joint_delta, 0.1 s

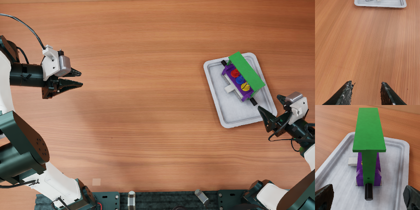R joints -44 81 25 0 -63 -51, 283 -320 108, 82 45 -36, 48 -88 -1, 69. L joints 23 108 94 -93 53 111, 330 249 217, 16 -80 -58, -98 -20 0, 27. Camera 17 19 892, 33 1 -95, -2 -100 -2

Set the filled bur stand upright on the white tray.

R493491509476485479501 L500500500500500500499
